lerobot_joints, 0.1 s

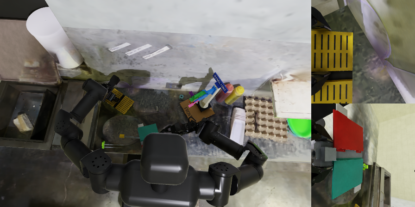R joints -27 -55 68 -115 -29 3 51, 229 -10 148, -34 84 -42, 94 34 -7, 48. L joints -50 52 -60 -82 53 70 -14, 500 349 71, 21 -12 -97, -50 -87 0, 81. Camera 37 29 1284, 34 2 -94, 8 -100 1
{"right_j1.pos": -26.8, "right_j2.pos": -55.0, "right_j3.pos": 68.2, "right_j4.pos": -114.9, "right_j5.pos": -29.0, "right_j6.pos": 3.4, "right_j7.pos": 51.1, "right_grip.pos": 45, "left_j1.pos": -49.9, "left_j2.pos": 52.3, "left_j3.pos": -59.9, "left_j4.pos": -82.0, "left_j5.pos": 53.5, "left_j6.pos": 69.6, "left_j7.pos": -14.1, "left_grip.pos": 75}

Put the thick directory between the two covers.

{"right_j1.pos": -26.8, "right_j2.pos": -55.0, "right_j3.pos": 68.2, "right_j4.pos": -114.9, "right_j5.pos": -29.0, "right_j6.pos": 3.4, "right_j7.pos": 51.1, "right_grip.pos": 3, "left_j1.pos": -50.0, "left_j2.pos": 52.6, "left_j3.pos": -59.5, "left_j4.pos": -82.2, "left_j5.pos": 53.6, "left_j6.pos": 69.3, "left_j7.pos": -14.1, "left_grip.pos": 63}
